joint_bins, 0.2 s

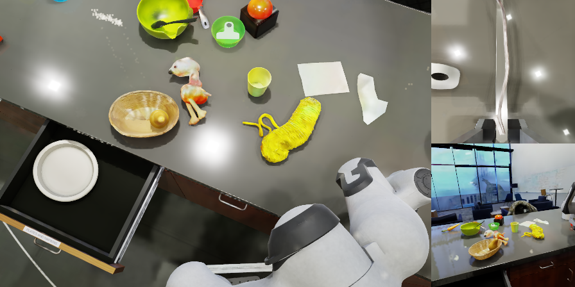R joints -64 24 0 -126 0 150 124, 246 -501 32, 0 0 -100, -60 80 0, 10. Camera 146 -22 1004, 31 -2 -95, -8 -100 0

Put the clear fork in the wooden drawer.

131 109 129 123 127 114 133 0
